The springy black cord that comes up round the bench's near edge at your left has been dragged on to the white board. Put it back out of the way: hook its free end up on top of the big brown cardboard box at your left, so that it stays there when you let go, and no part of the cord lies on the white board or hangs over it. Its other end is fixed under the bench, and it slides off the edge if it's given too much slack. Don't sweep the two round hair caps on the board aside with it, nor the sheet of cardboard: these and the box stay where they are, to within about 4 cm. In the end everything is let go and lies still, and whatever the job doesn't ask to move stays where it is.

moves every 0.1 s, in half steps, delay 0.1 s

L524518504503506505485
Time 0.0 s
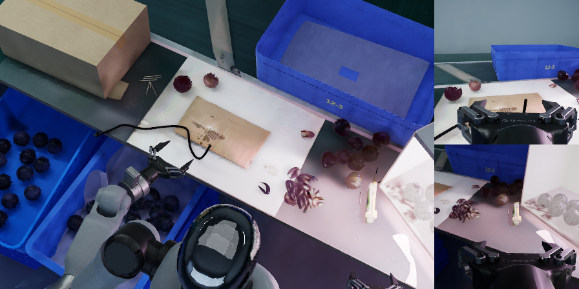C562 R613888356514559580599497485102e547848225 L475887453564525573575499434102e396859313

L547536506508512512485
L553540508508514512489
L546548513505512511480
L543554519508512512482
L537554517507510510487
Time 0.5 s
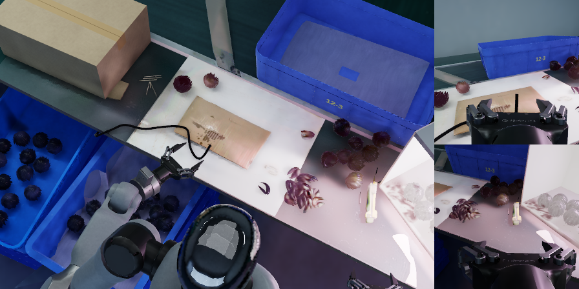C562 R613888356514559580599497485102e547848225 L486896455569526568568510427078e396862321

L525556519503508507486
L517552521503506505488
L510548522501504506492
L506532513
L504524509501502502491
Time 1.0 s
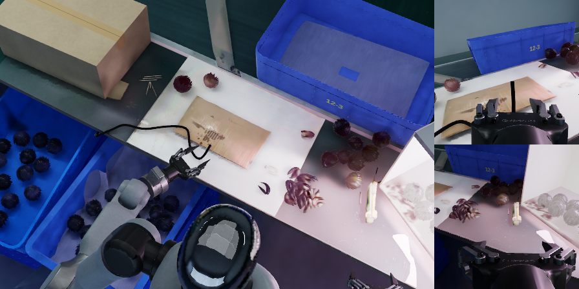C562 R613888356514559580599497485102e547848225 L492908459571528564563516424060e398866330

L504524509501502502491
L503524510501502502493
L502518508
L501518506
L503516505501502502500
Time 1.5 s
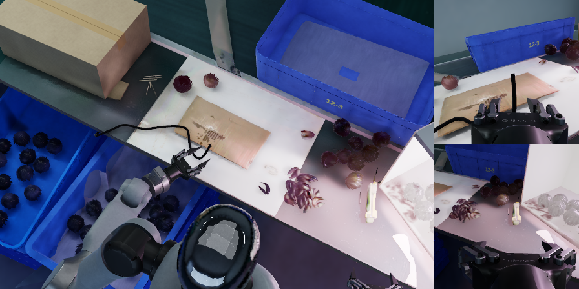C562 R613888356514559580599497485102e547848225 L493912461572528564561518423051e400868333

L503516507
L503516507
L502510504
L501506502
hold
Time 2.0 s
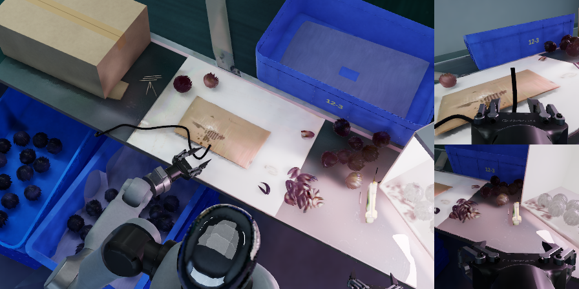C562 R613888356514559580599497485102e547848225 L493915463572529563561518423051e400869335

hold
hold
hold
L500500500500500500460
L500500500500500500460
L500500500500500500460
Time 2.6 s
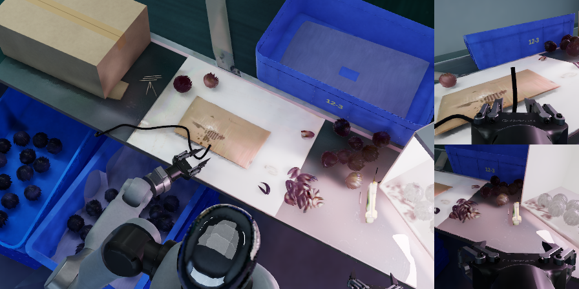C562 R613888356514559580599497485102e547848225 L493916463572529563561518423031e401869335

L500500500500500500479
L500500500500500500493
L500500500500500500494
L500500500500500500494
L500500500500500500494
L492460502492494488494
L484422503484488477494
L476400505484486472494
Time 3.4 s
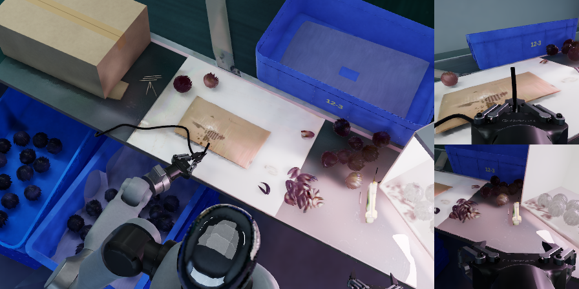C562 R613888356514559580599497485102e547848225 L492911463572528564564511424007e401869334

L471402505482486471494
L461408506482486471494
L453410505482486471494
L442420504482484471494
L436420505482484471494
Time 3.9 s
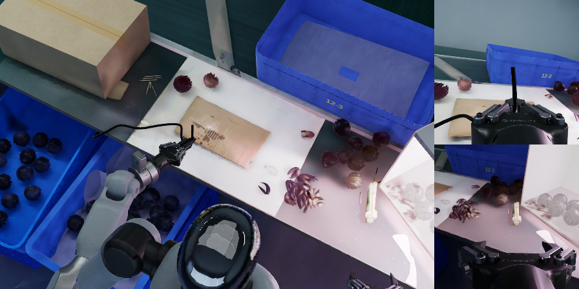C562 R613888356514559580599497485102e547848225 L482888465569521569572479434007e401868326

L426426507482486471494
L420426510482486473494
L416434514481484474494
L417436516482484471494e478480491
L419442526482484471494e468476502
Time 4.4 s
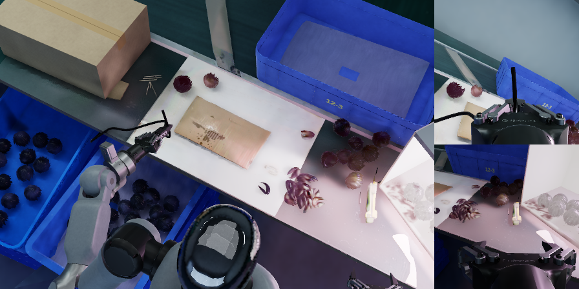C562 R613888356514559580599497485102e547848225 L463870467565515575570449450007e402867322

L422454531481484474494
L432460538482486476494
L442462541485488478494e471484527
L452466539489488481494e455468526
L452476539486490485494
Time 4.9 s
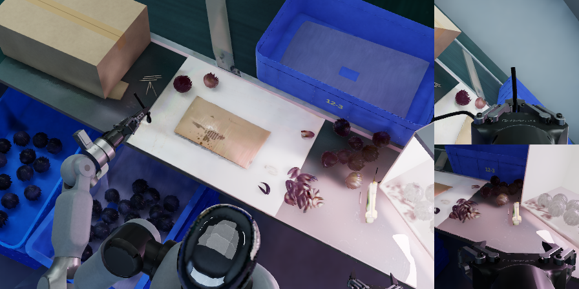C562 R613888356514559580599497485102e547848225 L447858476558512580560427468007e397864326

L453478545485490483494
L453470550489490481494e466474536
L455476549488490479494e455460535
L453486550484490481494
L455488549485490483494
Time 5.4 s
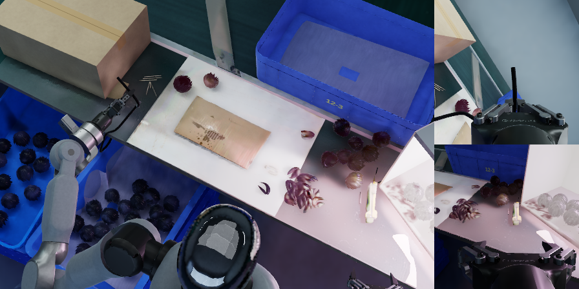C562 R613888356514559580599497485102e547848225 L435851488553513584548414482007e389858335

L455486553487490482494e463460538
L454490556486488480494e455446540
L457502550485490483494
L459508549485490483494
L456504557486488480494e474462544
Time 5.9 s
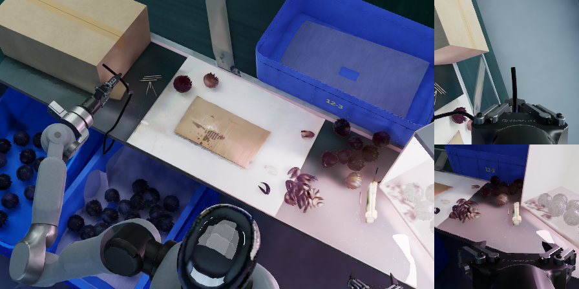C562 R613888356514559580599497485102e547848225 L425849501548514587533406498007e382851345

L460502555487490482494e472454543
L460508555485490483494
L457508559483488479494
L463502556487490482494
L462502559487490482494e498480550
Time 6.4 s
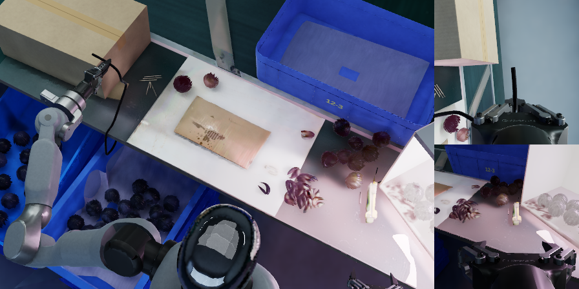C562 R613888356514559580599497485102e547848225 L415849515542518589515402512007e379844356

L459506562485488478494
L459504558487490482494
L458508556487490482494
L455510559485488478494e535524559
L459510553486488480494e545538556
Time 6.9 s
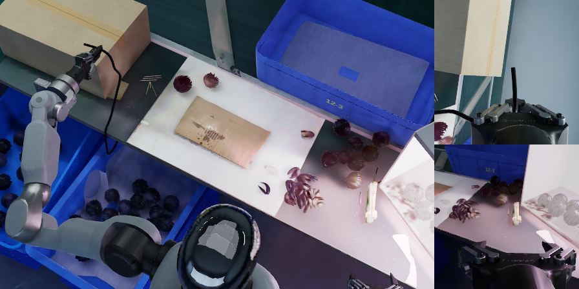C562 R613888356514559580599497485102e547848225 L406851529538522590496403525007e380840369

L461512552488488479493
L457518554487488477493
L457524550488490479493e544512563
L458530542488490484493e554520561
L465528537489490483493
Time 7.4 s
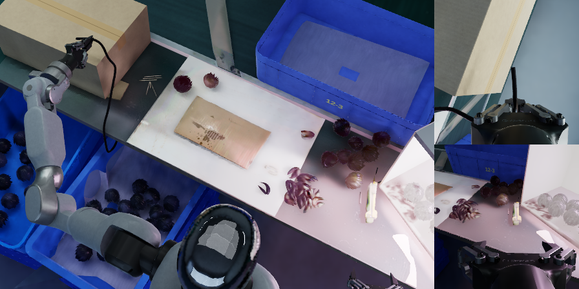C562 R613888356514559580599497485102e547848225 L397856542534526590477409535007e390845384

L468522531492492484493
L474522524492494488493
L484516512495496494493e535510530
L488512508498498496493e537516526
L491510509498498492493
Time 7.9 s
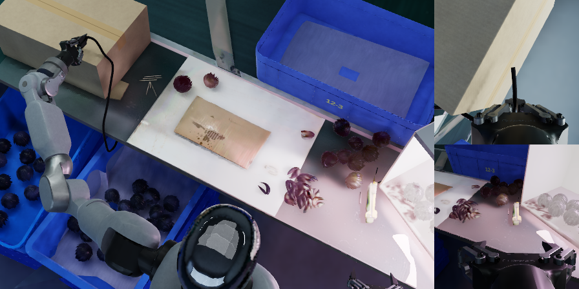C562 R613888356514559580599497485102e547848225 L391861548532529590467414539007e398846393

L486512509497498495493
L490510507498498496493
L491512504e516500515
L491512504498498496493e517500516
L494510505497498495493
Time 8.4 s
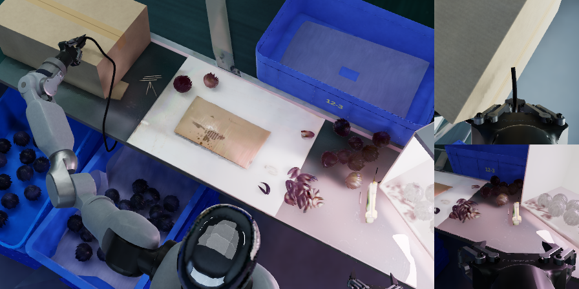C562 R613888356514559580599497485102e547848225 L389864550531530590464416540007e402846397

L494508505
L496504502
hold
hold
hold
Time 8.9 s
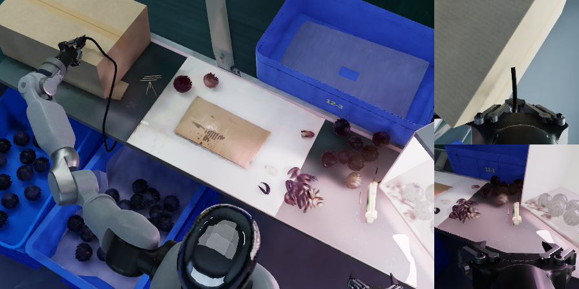C562 R613888356514559580599497485102e547848225 L388866551531530590462417541007e403845399

hold
L506482504501500502493
L516466510503502505493
L523454515504504509493
L524454517504504509493
L511482514503500501493
L501510511
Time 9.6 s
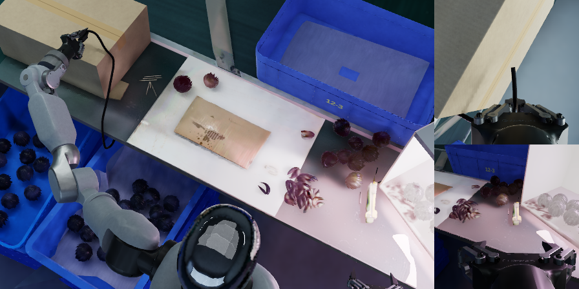C562 R613888356514559580599497485102e547848225 L391859553531530590467414540007e404844401

L496526506497498495493
L499522503
L499516503498500496493
L499516503498500496493
L496518502
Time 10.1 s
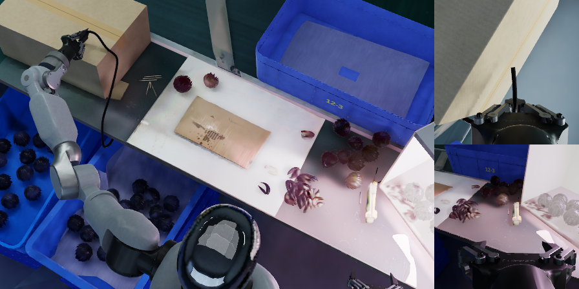C562 R613888356514559580599497485102e547848225 L391862555531530590464416540007e405843402

L496518502498498496493
L496516502
L499510503
L503506501
hold
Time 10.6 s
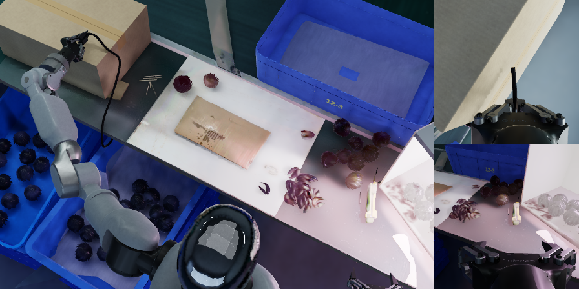C562 R613888356514559580599497485102e547848225 L390865555531530590462417540007e405842403

hold
hold
L502502499499500498524
L500502500499500498524
L500500500500500500520
L500500500500500500506
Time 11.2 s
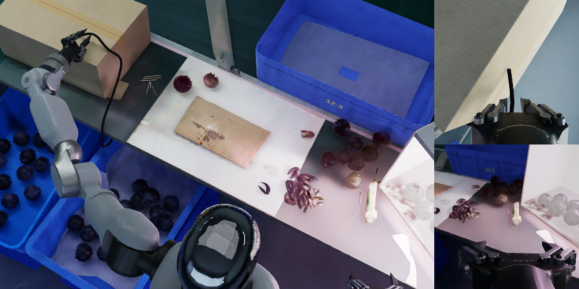C562 R613888356514559580599497485102e547848225 L390866555531530590461417541027e405842403

hold
hold
hold
L492494475
L483486451
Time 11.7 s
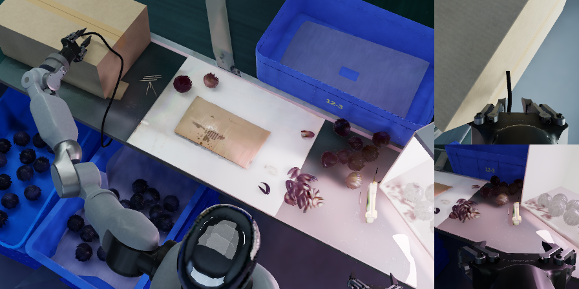C562 R613888356514559580599497485102e547848225 L390866554531530590461417541030e405843402

L478476437
L483466442
L492476460e501530470
L496480469505502506500e508526480
L497480470505504506500
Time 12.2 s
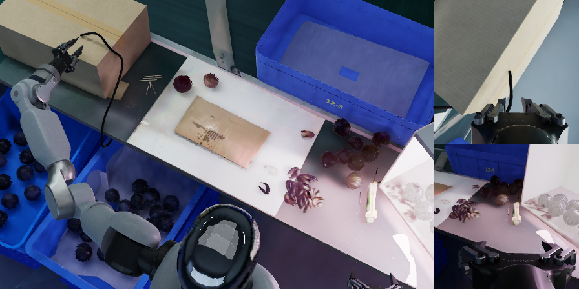C562 R613888356514559580599497485102e547848225 L385862541531530590462417541030e401851391

L492480470504504509500
L495482476503502507500
L497486479503502505500
L498490483e505512493
L497490486502502504500e508510494
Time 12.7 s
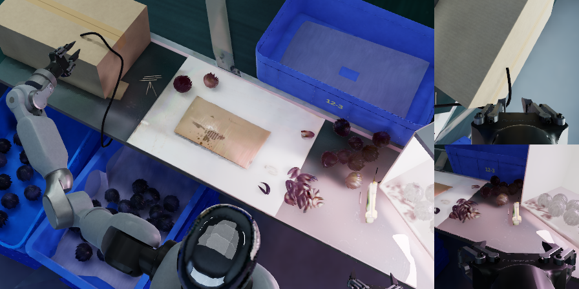C562 R613888356514559580599497485102e547848225 L384859535531530590467414540030e400855386

L498490487
L497490486503500505500
L498494487
L499496494
L499496498
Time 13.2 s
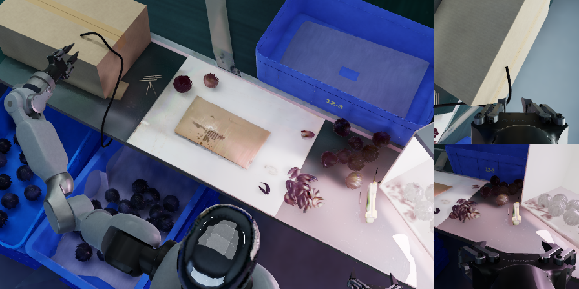C562 R613888356514559580599497485102e547848225 L384858532531530590470413539030e400857384

hold
hold
hold
hold
hold
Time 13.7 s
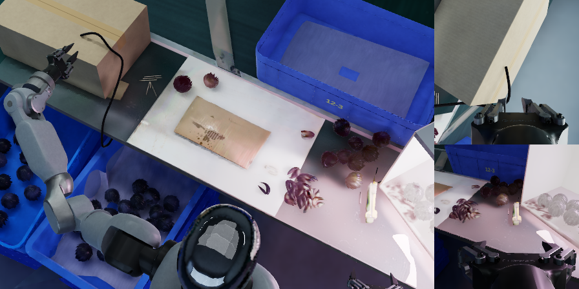C562 R613888356514559580599497485102e547848225 L384857532531530590470413539030e400857384

hold
hold
hold
hold
hold
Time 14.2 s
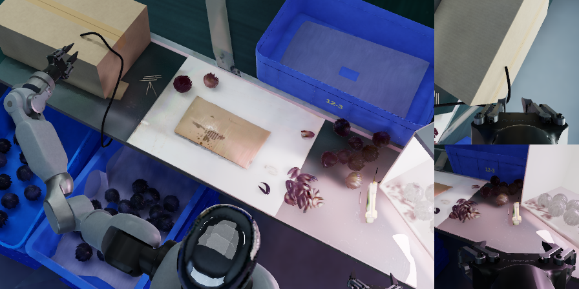C562 R613888356514559580599497485102e547848225 L384857532531530590470413539030e400857384

hold
hold
hold
hold
hold
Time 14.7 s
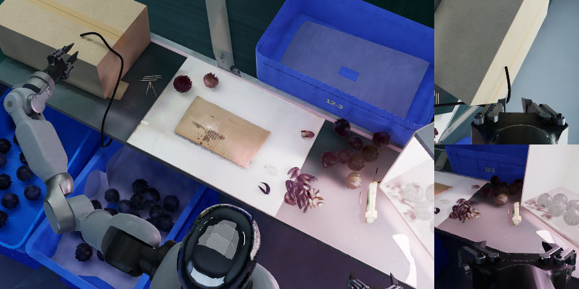C562 R613888356514559580599497485102e547848225 L384857532531530590470413539030e400857384

done
